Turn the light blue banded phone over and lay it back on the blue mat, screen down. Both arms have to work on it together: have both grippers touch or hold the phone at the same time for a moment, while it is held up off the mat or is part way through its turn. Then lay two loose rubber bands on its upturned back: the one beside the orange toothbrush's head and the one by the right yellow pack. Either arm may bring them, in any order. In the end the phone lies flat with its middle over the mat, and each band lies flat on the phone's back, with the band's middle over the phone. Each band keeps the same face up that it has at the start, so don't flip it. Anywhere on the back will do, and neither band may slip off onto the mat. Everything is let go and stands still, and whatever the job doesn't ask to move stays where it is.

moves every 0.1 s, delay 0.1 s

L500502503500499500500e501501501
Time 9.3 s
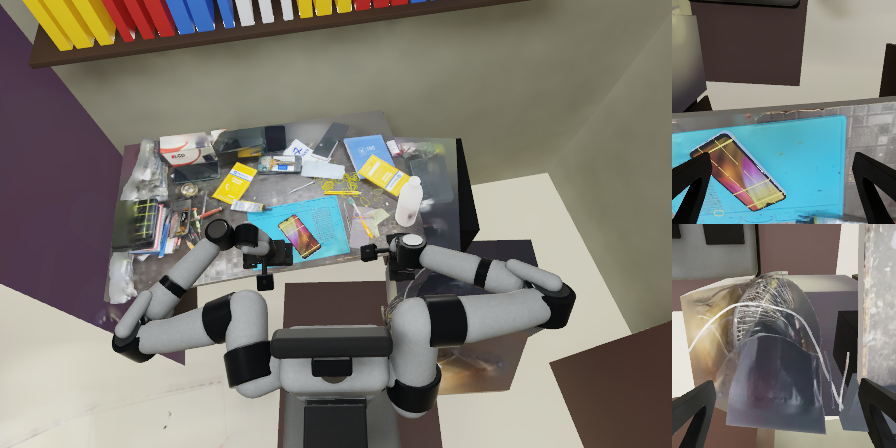C562 R539771357500600500498500600089e595684304 L447771358502600502400502493090e390715294

R498499500 L500508509501494501500e503505503
L500515518502488501500e506510506
L503521526502484500500e509515509
L505525533503482501500e513518514
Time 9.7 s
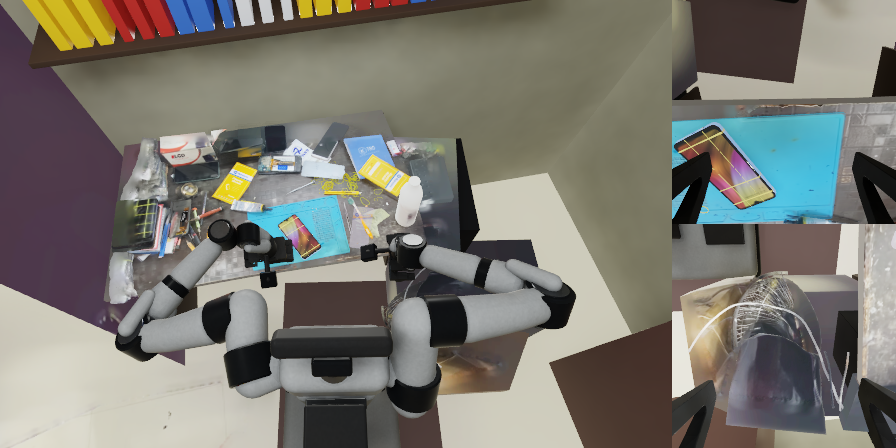C562 R539771357500600500498500600089e595684304 L447776364499600503402500480090e392718296

L509527538505480502500e516519518
L513528539507480503500e519518520
L516528539509482505500e521517522
L519525538511485506500e523515524
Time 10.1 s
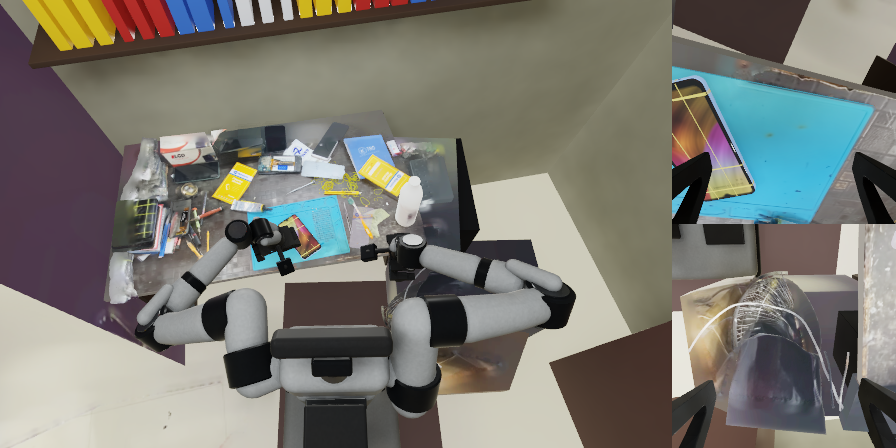C562 R539771357500600500498500600089e595684304 L449788378490599510412496453090e398724303

L523520537512488506500e524512524
L525514535513491506500e524509524
L525508531514494506500e523506521
L524502526514497505500e519504517
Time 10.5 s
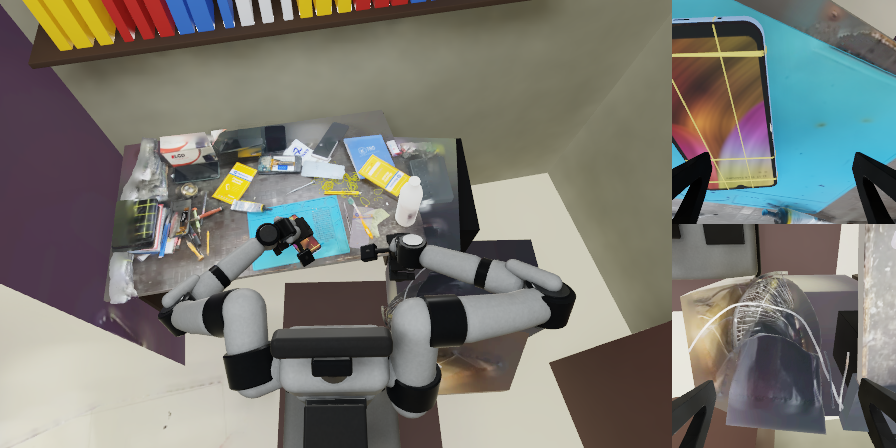C562 R539771357500600500498500600089e595684304 L457796392477594526420497440090e407728312

L519499519511498503500e515503513
L512499512507499502500e509501508
L506499506503500501500e505501504
L503500502
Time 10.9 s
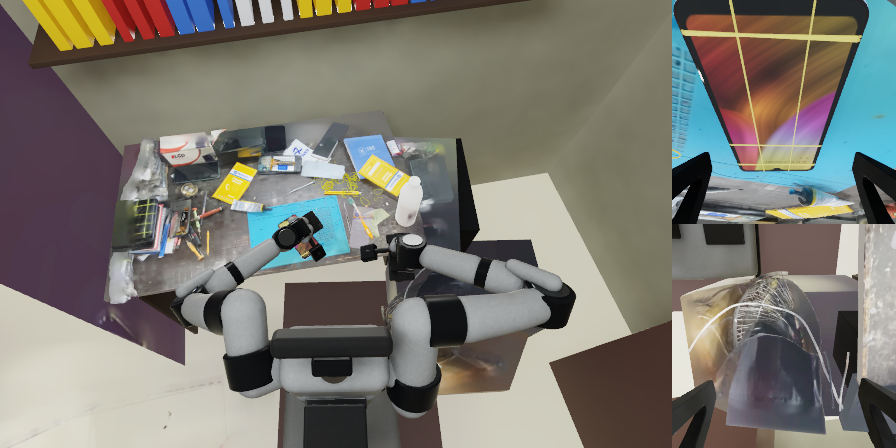C562 R539771357500600500498500600089e595684304 L461796396474591532421499439090e411729316

hold
hold
L501501500
hold
hold
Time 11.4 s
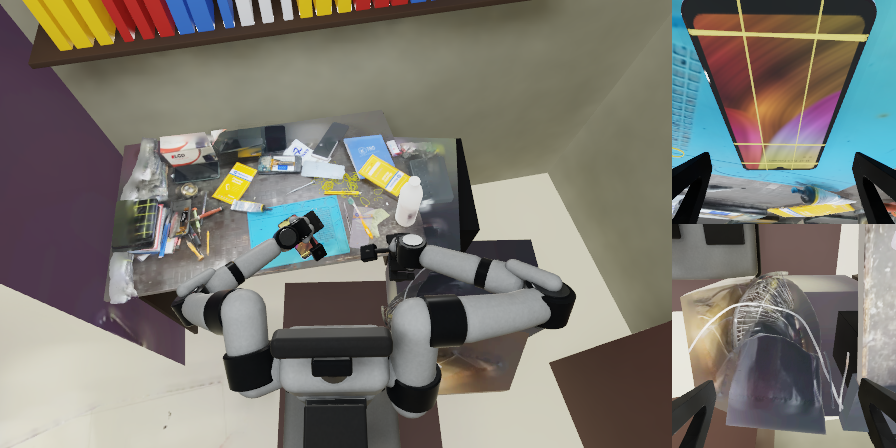C562 R539771357500600500498500600089e595684304 L461795397474591533421499439090e411729316

hold
L500505502
L499508504
L498510504
L498509503
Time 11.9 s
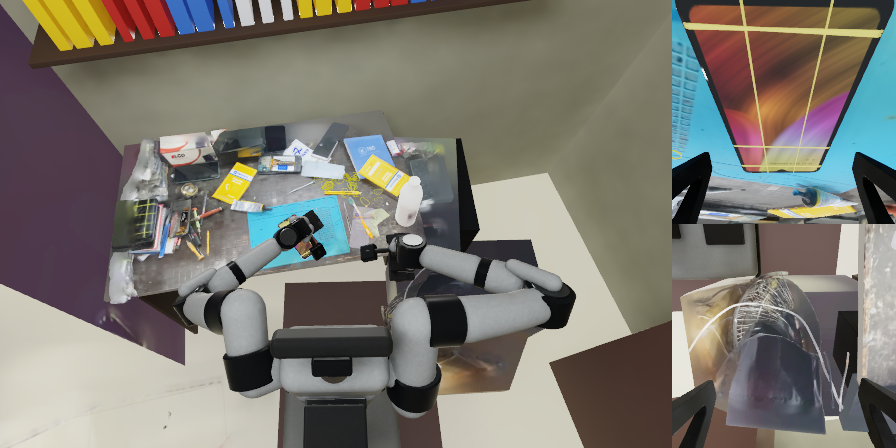C562 R539771357500600500498500600089e595684304 L461798398474591533421499439090e412729316

L499508502
L498506502
L499504503e501497503
L499504503e501496503
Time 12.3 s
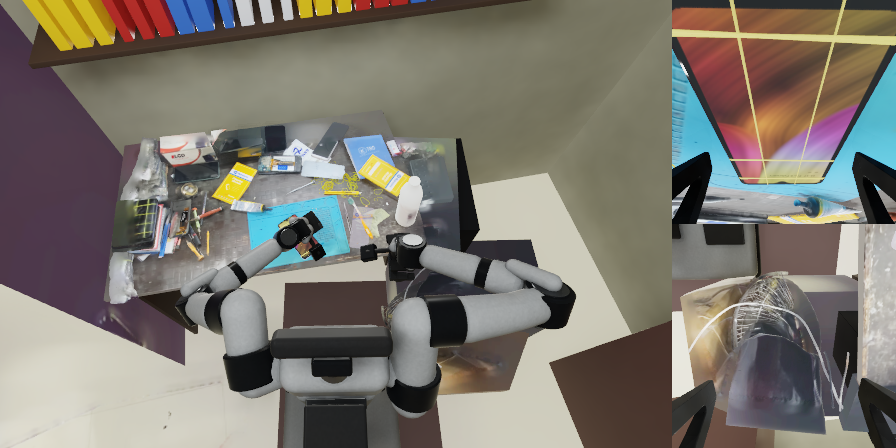C562 R539771357500600500498500600089e595684304 L460801399474591533421500439090e413730317

L499505501
L501502501
L501503500
L500504500
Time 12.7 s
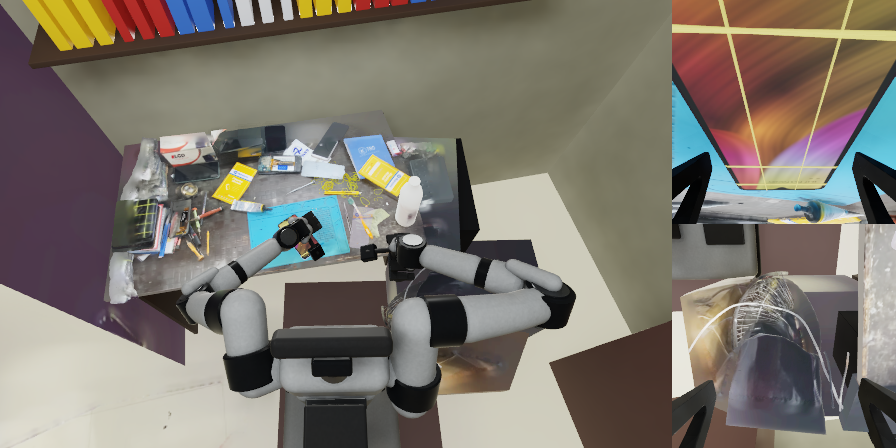C562 R539771357500600500498500600089e595684304 L459802400474591533420499439090e413730317

L501503499
L501502499
L502501499
L501501499
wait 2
R499500500498503502500 L500502500
R497500500496505504500 L499503500
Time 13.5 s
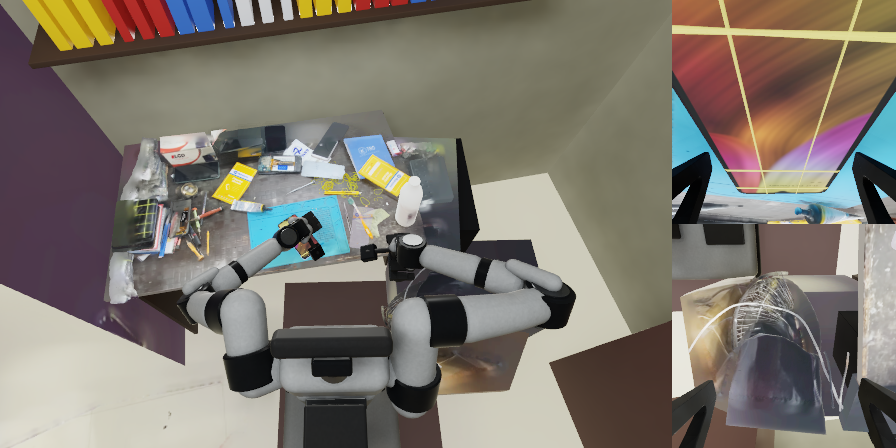C562 R538770357498600498499502600089e595685305 L459803400474591533421499439090e414730318

R494501500493509507500 L500502500500500500460
R493504499490512510500 L501501500500500499460
R489505499489514511500e497504509 L501500500500500499460
R486505499489514510500e496505511 L501500500500500500460
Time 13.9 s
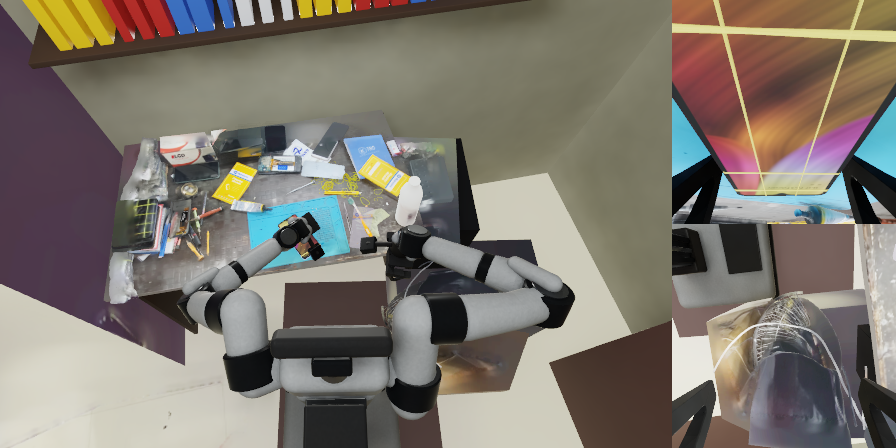C562 R535771356485598487514515598089e595687306 L459803400474591533421500439076e414730318

R481502501490513510500 L501500501501500500460
R478501505491512510500
R477507500489513510500 L501496500
R476507499489513511500 L501493501
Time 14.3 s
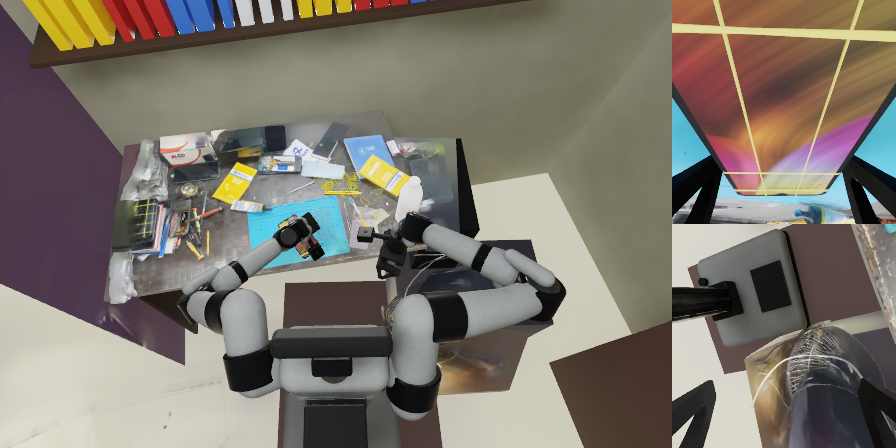C562 R526771356468592477527532591089e593692311 L459803400474591533421500439076e413730317

R475505502489513511500 L499490500501501496490
R477505504489514510500 L500487500503501491490
R476506505489514510500 L498485501505501486490
R476506505489513511500 L496486502505501484490
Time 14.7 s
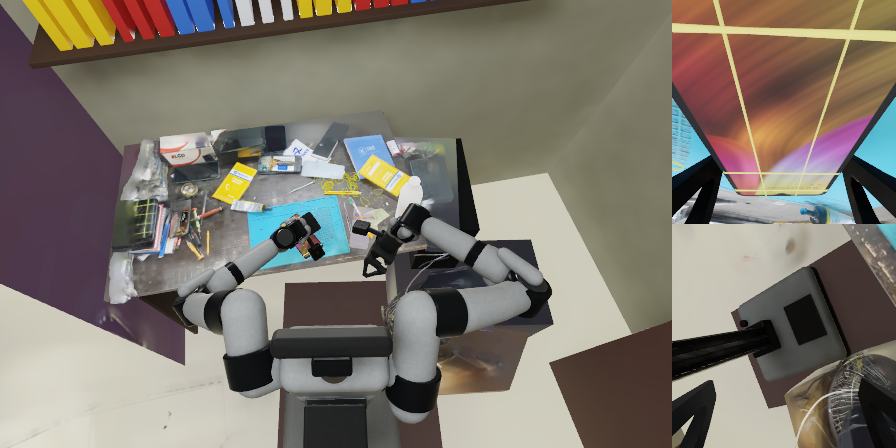C562 R516772357449582472536549579089e591701314 L461799400486592538420512442076e410728315

R476506507489513511500 L497487501505501483490
R476505509489513510500 L498487501506502483490
R475505511489513510500 L500487499506503483490
R475505512489513511500 L499487499505502482490
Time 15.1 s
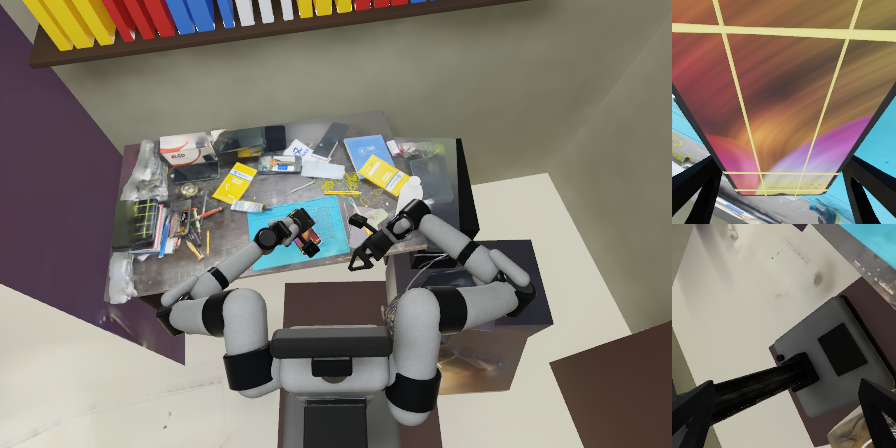C562 R506773361433568471541566563089e588711317 L462794401511588546425537446076e404726309

R475505513488513511500e487521508 L500486501505502482490
R476505515488513511500e486520508 L501486501506502483490
R476503519490513510500 L502486501506502483490
R475504518490513511500 L503486500506502482490
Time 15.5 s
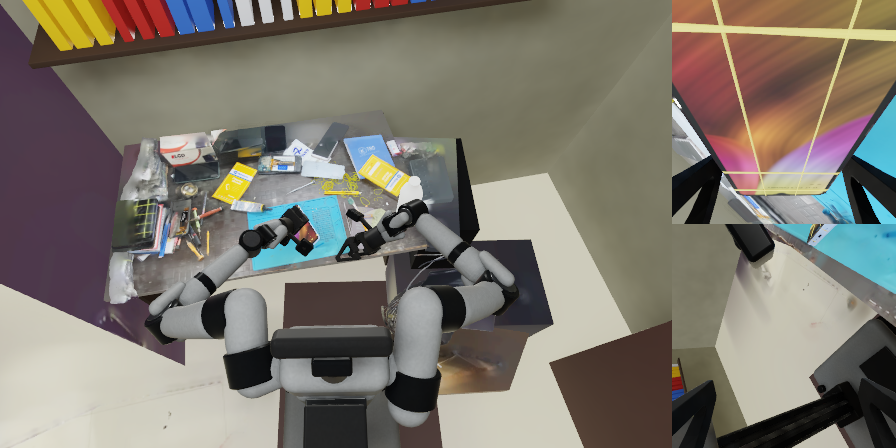C562 R495774367418551475539583541089e582720320 L463788402536576553438563453076e399725304

R478503521490514511500 L502486501506502482490
R480504522489514511500 L501487502505502482490
R482504523489513511500 L502488502505502482490
R482503523489513511500 L501489502506502483490
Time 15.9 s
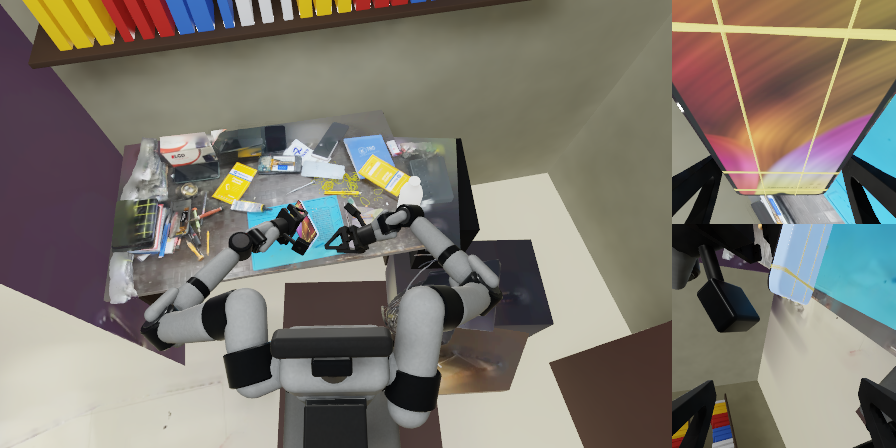C562 R488775374408536484532592523089e577727322 L465783402554561557452579461076e399726302

R484502523489514511500 L503489502506502482490
R485502522489514510500 L503490503505502481490
R488504522489513510500 L506489503505502481490
R490503520490512510500 L507490503505502483490
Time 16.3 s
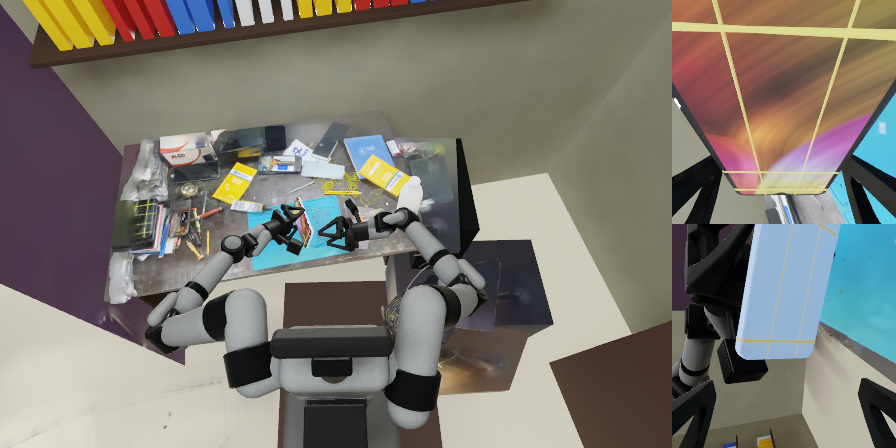C562 R482775383402521497521598504089e571733323 L465780403569542560472591469076e400730301

R493503514493508507500 L505493503504501488490
R495503511494507505500 L504494503504501490490
R496502512494508506500 L502494502504501491490
R496502511494508506500 L503494502504502491490
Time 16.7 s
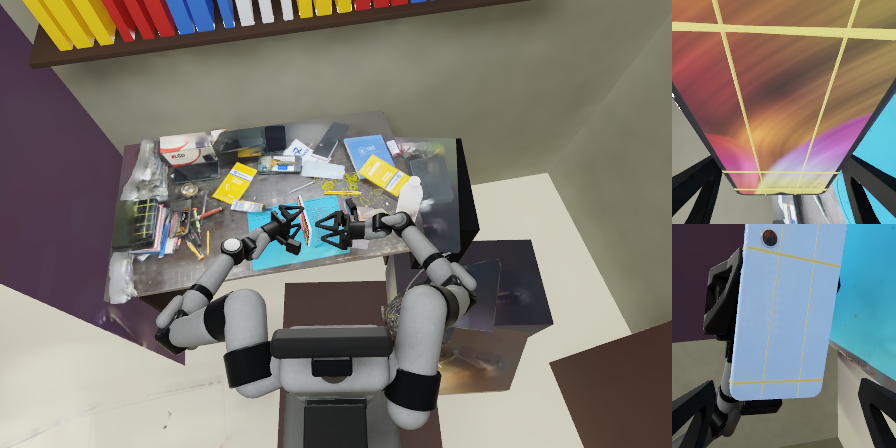C562 R479775388401511506510599493089e568736323 L467778403575527561487596474076e403734301

R498504507495506504500 L502496501503501494490
R498503507495506504500 L500497502502500497490
R499503507494507504500 L501496502e505511496
R499504506494507504500 L500495502501501498490e506512496
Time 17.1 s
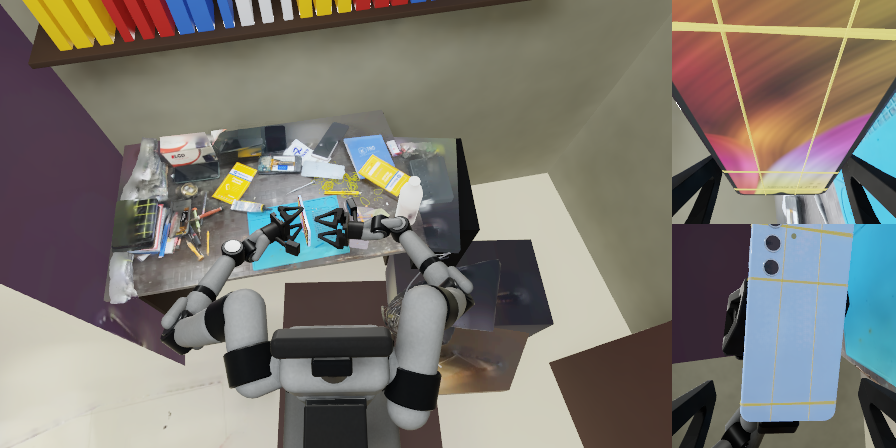C562 R478774391401505514503599486089e566738322 L466778404576520561493597477076e405737301

R499504505494506504500 L502498500
R499504503496504503500 L504501498
R498503503496505503500
R499503504495506504500
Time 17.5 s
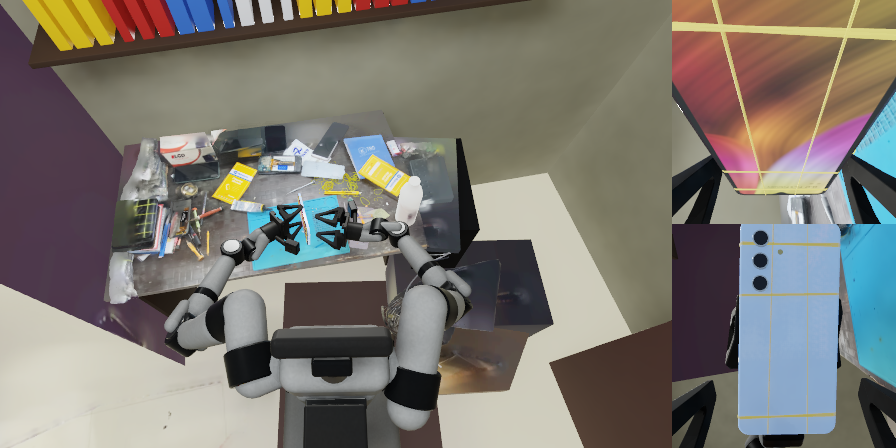C562 R478775393403500522495598479089e566741320 L467778404577520560494597476076e406739301

R499503501496504503500 Le504509496
R500503499 Le504508496
hold
L502500499
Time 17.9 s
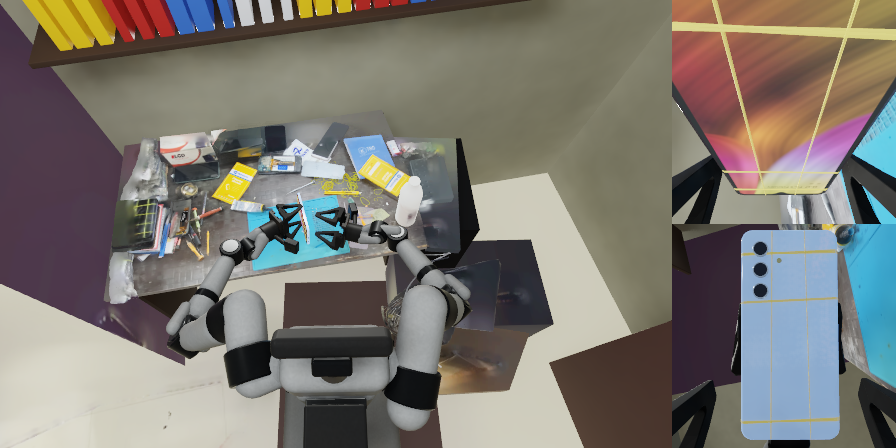C562 R477775394403498524493597478089e565742319 L467778404577520561494597476076e407740300

R501503500
R501502500
R501502500
hold
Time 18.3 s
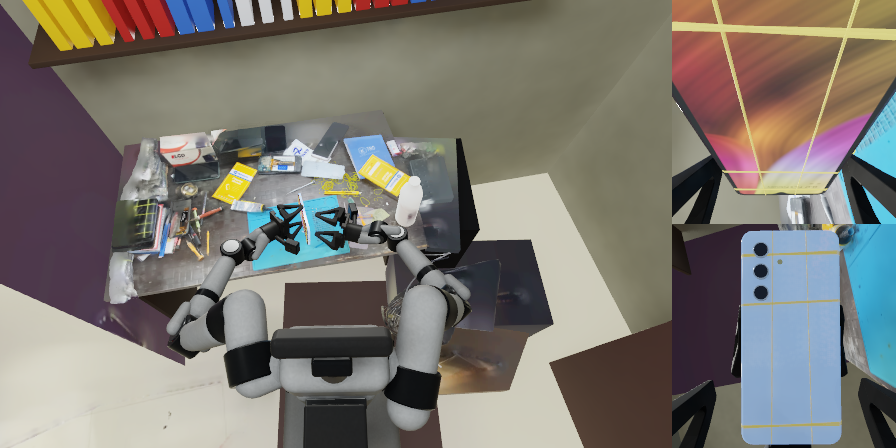C562 R477775394403499525493597477089e565742319 L467778404577520560494597476076e407741300

hold
hold
hold
hold
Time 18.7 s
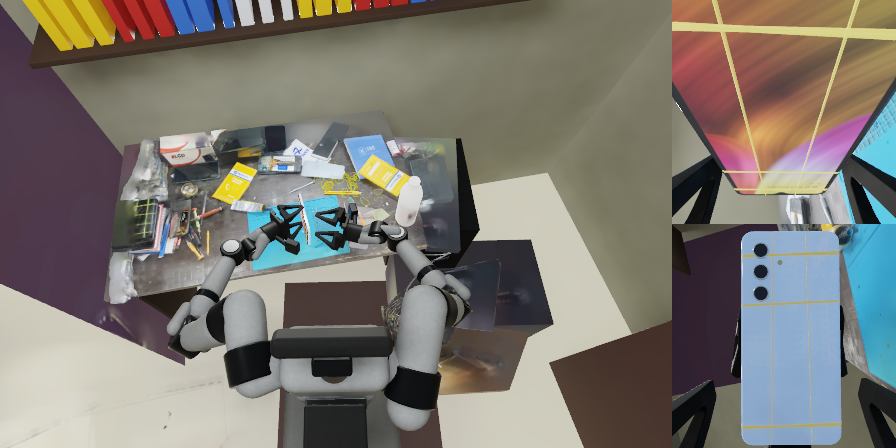C562 R477775394403499525493597477089e565742319 L467778404577520560494597476076e407741300

hold
R494501501
R489502503499500499500
R486501504
R485499503
R488497504
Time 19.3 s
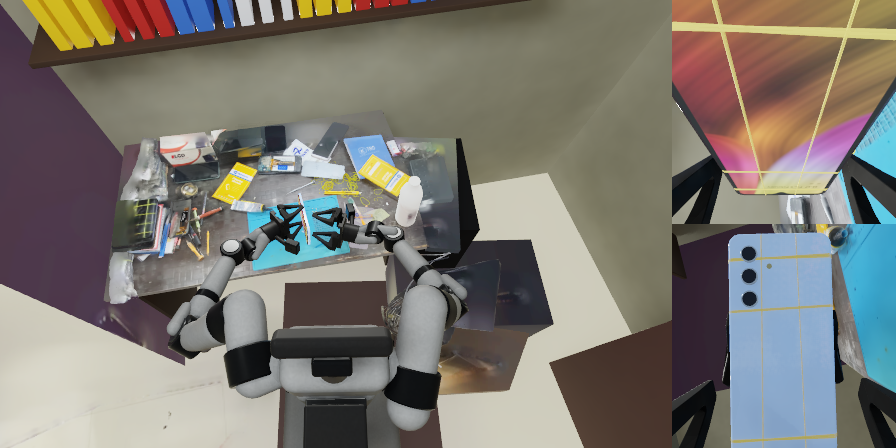C562 R474776394403500526493597476089e563743320 L467778404577520560494597476076e407741300

R490498503e489506502
R492499502e490506501
R493498502
R492499500
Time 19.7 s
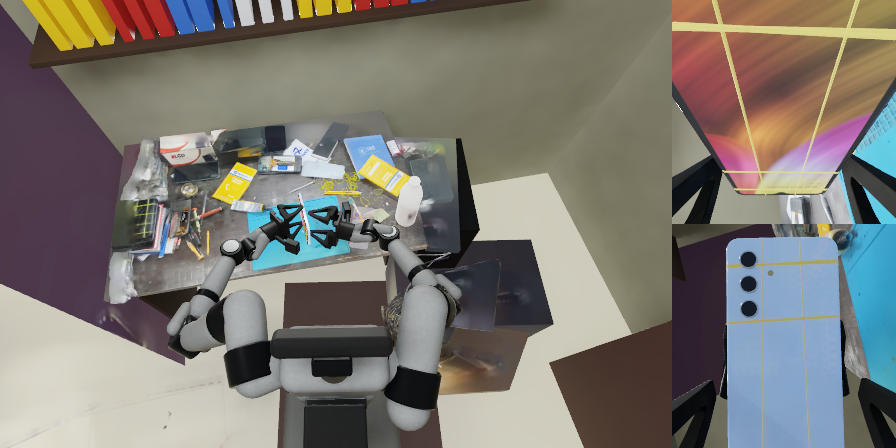C562 R471776396403500526494597476089e560744321 L467777404577520560494597476076e407741300

R492499501
R493499501
R495499501500499500460
R497499500500499500460e494504500
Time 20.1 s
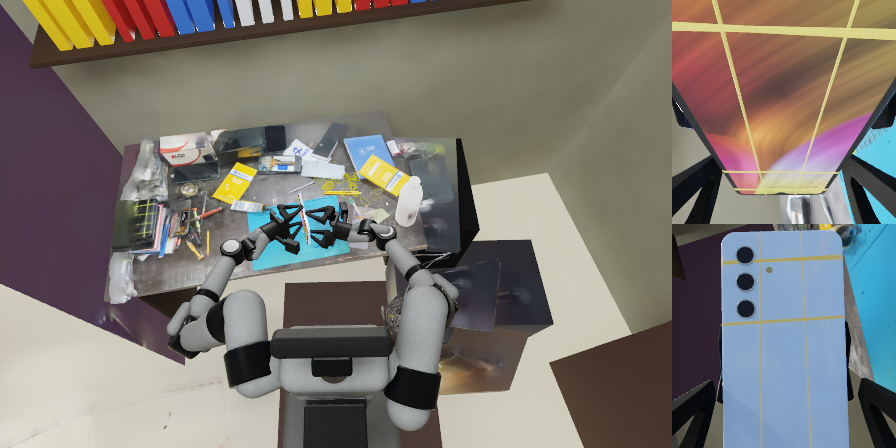C562 R469776396403500526493597476076e559745321 L467778404577520560493597476076e407741300

R499500500500499499460e495504499
R499500500501499499460
R499501499501499499460
hold
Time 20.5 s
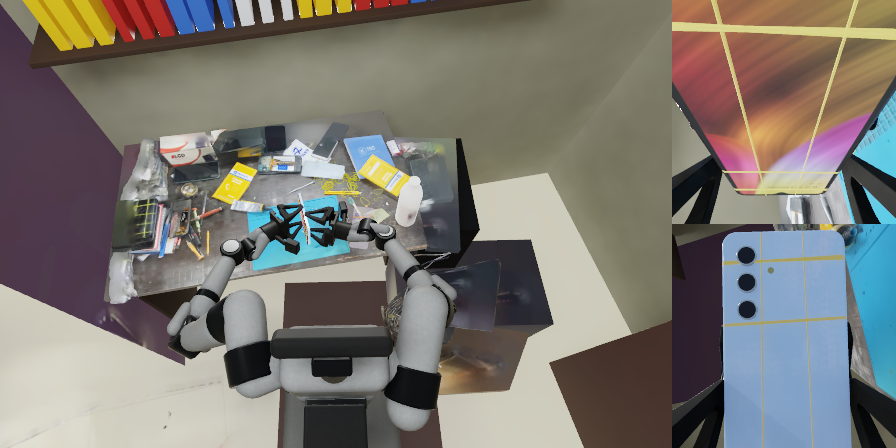C562 R469776396403500525493597475076e558745321 L467778404577520560494597476076e407741300

hold
hold
hold
hold
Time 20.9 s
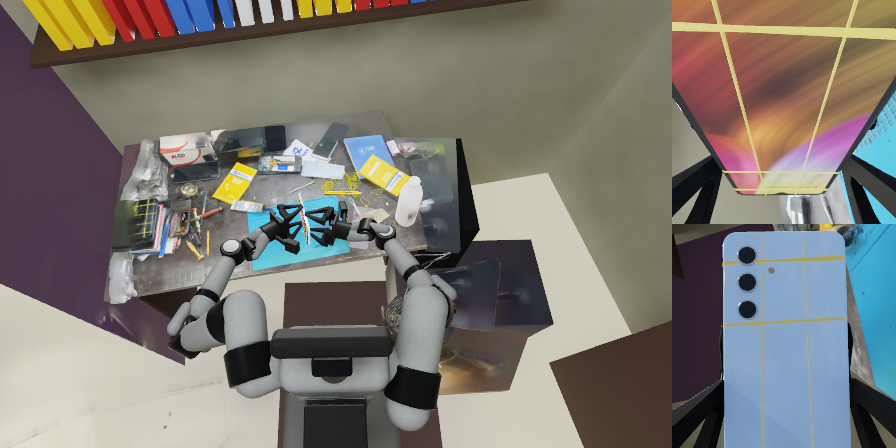C562 R469776396403500525494597476076e558746321 L467778404577520560494597476076e407741300

L500500499500500500515
L500500500500500500515
L500500500500500500514
R500497501
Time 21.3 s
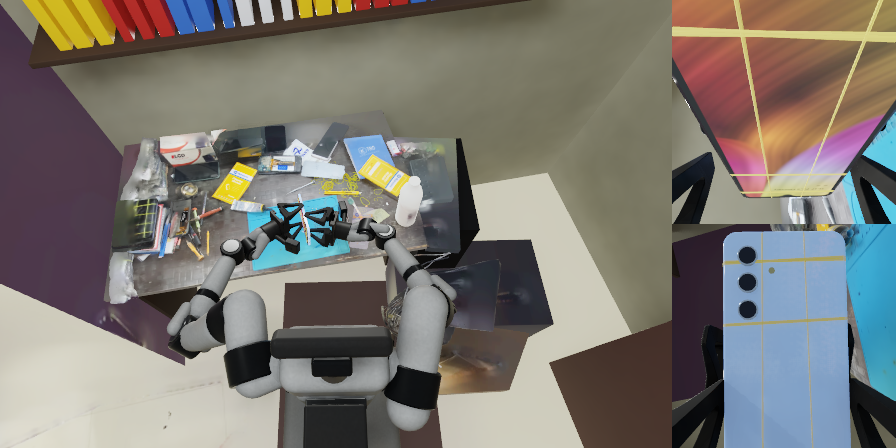C562 R469777396403502524496597477076e558746321 L467777404577519560494597477089e407741300

R500497501 L499502500
R500498501 L499502500
L499502500
L495501497
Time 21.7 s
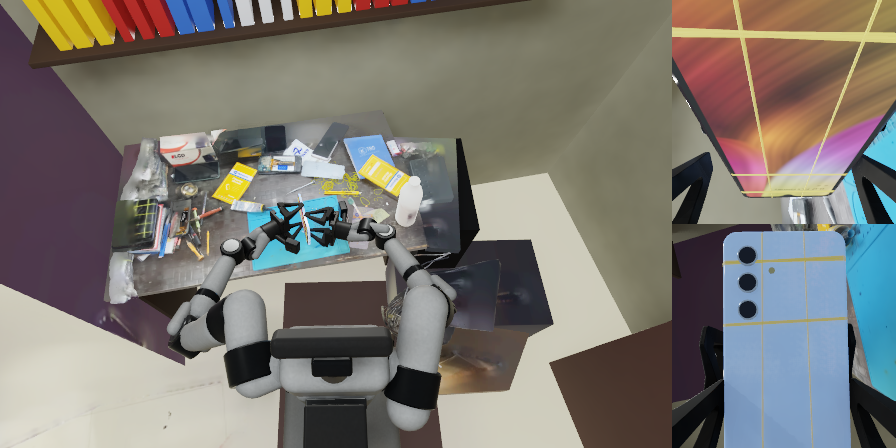C562 R469777396403501525495597477076e558746321 L467777404577519560494597477089e407741300

L492500494
R501499501501500499490 L489498492
R503499502502499497490 L487498493
R505500503506496491490 L487497493e495502488
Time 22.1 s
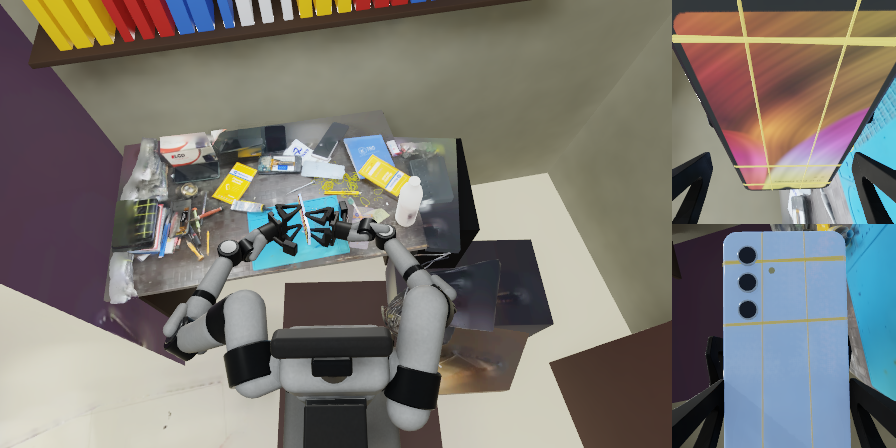C562 R469777396403501525495597476076e558745321 L465776402577521560492597477089e405740298

R507499505510494486490 L488496492e496503487
R509498507512494484490e505487510 L490499490499500501500
R509498505512493484490 L489502490
R508499504511493484490 L486498494500500504500
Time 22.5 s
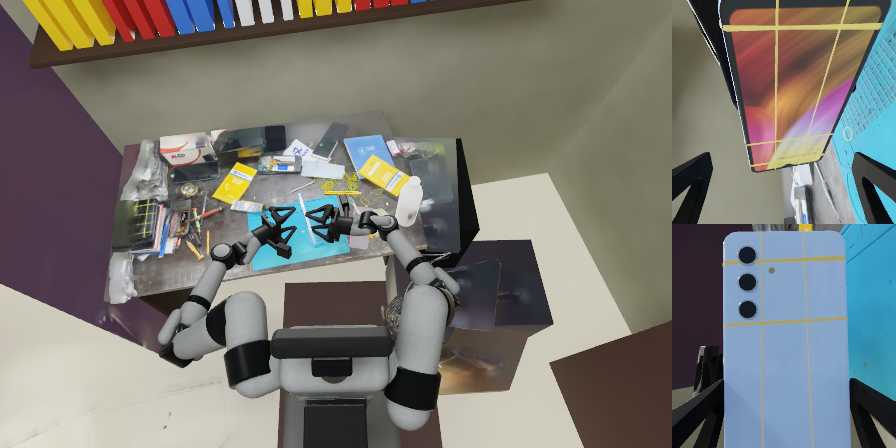C562 R471778397403518517517598490076e559741324 L461775399577520560492597477089e402739294

R508496507512493484490 L486496495500500506500
R507496506512493484490 L487496495500500507500
R506498503512493483490 L486497497499499508500e491491491
R505499502512493483490 L485497497499499508500e491491492
